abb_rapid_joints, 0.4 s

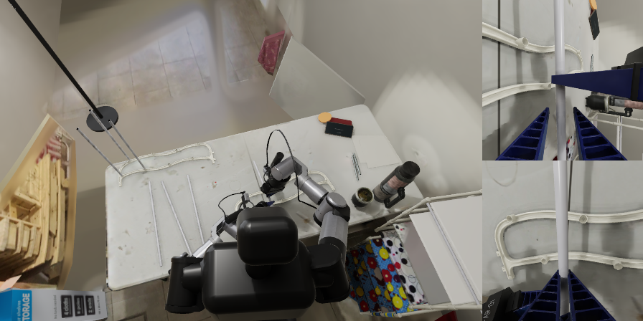R joints -61 -34 49 -67 -72 79 -69, 419 -109 97, -1 25 -97, 25 -94 -25, 11. L joints -17 14 -42 -89 34 23 31, 376 -121 97, 55 -71 -44, 12 -45 88, 34. Camera -90 33 1447, 47 -1 -88, -6 -100 -2
T_ROB_R: MoveAbsJ [-60.6,-34.2,48.8,-66.7,-72.2,79.4,-68.6], vmax, fine, tool0;
T_ROB_R: g_MoveTo 11.3;
T_ROB_L: MoveAbsJ [-17.0,14.4,-42.3,-88.9,33.8,22.5,30.9], vmax, fine, tool0;
T_ROB_L: g_MoveTo 34.1;

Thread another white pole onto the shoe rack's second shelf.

T_ROB_R: MoveAbsJ [-53.3,-50.0,48.7,-89.0,-71.3,82.5,-66.2], vmax, fine, tool0;
T_ROB_R: g_MoveTo 0.0;
T_ROB_L: MoveAbsJ [-8.5,25.0,-38.0,-108.5,31.5,34.4,27.7], vmax, fine, tool0;
T_ROB_L: g_MoveTo 34.0;
